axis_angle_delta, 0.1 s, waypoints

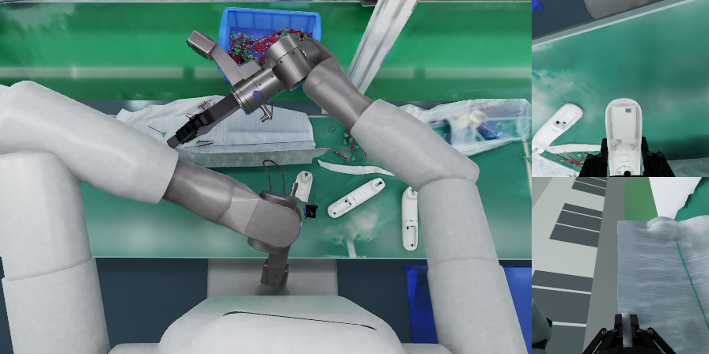R 349 186 234, -55 82 -12, 23 2 -97, 9. L 262 -53 69, 24 -19 -95, 25 96 -13, 34. Camera 152 13 854, 21 1 -98, 1 -100 -1

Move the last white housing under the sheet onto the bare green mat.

right position: 0.0 0.0 0.0; rotation: -0.89 0.43 -0.11 0.1; gripper: 0.0
left position: -0.6 -2.8 -0.1; rotation: -0.15 -0.16 -0.98 6.5; gripper: 0.0
